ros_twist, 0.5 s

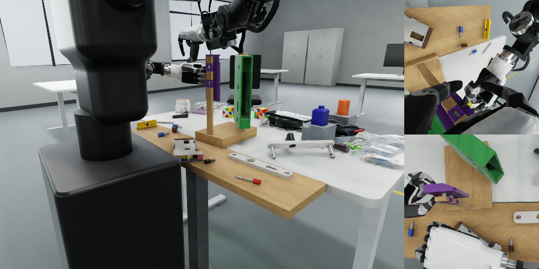R 255 10 335, 16 63 -76, -5 77 63, 24, tips -3 114 204, -4 158 209, -13 120 143, -34 125 145, -52 130 146. L 373 34 285, 15 -99 1, 99 15 0, 18, tips 11 116 205, 12 155 209, 20 120 144, 41 126 145, 59 131 145. Camera -231 -769 348, 55 78 -30, 81 -58 -1

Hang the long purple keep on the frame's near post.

right_twist: {linear: {x: 0.000, y: 0.000, z: 0.000}, angular: {x: 0.00, y: 0.00, z: 0.00}}
right_gripper: {position: 0.030}
right_thumb: {thumb_x: 0.000, thumb_y: 0.000, thumb_z: 0.000}
right_index: {index_x: 0.000, index_y: 0.002, index_z: 0.001}
right_middle: {middle_x: 0.000, middle_y: 0.000, middle_z: 0.000}
right_ring: {ring_x: 0.000, ring_y: 0.000, ring_z: 0.000}
right_little: {little_x: 0.000, little_y: 0.000, little_z: 0.000}
left_twist: {linear: {x: -0.014, y: -0.003, z: 0.000}, angular: {x: 0.00, y: 0.00, z: 0.00}}
left_gripper: {position: 0.000}
left_thumb: {thumb_x: 0.000, thumb_y: 0.000, thumb_z: 0.000}
left_index: {index_x: 0.000, index_y: 0.000, index_z: 0.000}
left_middle: {middle_x: 0.000, middle_y: 0.000, middle_z: 0.000}
left_ring: {ring_x: 0.000, ring_y: 0.000, ring_z: 0.000}
left_little: {little_x: 0.000, little_y: 0.000, little_z: 0.000}
